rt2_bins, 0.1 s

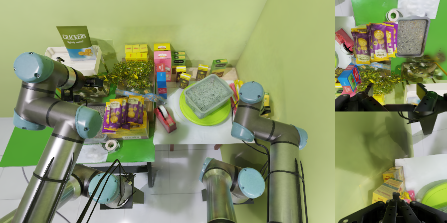R 293 -380 263, 17 -46 -87, 16 89 -43, 0. L 376 356 419, 48 -2 -88, 3 100 -1, 87. Camera -83 43 1013, 48 -1 -88, -3 -100 -1

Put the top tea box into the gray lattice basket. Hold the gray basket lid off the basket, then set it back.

0 130 125 129 132 129 126 137 128 128 128 128 128 128 0
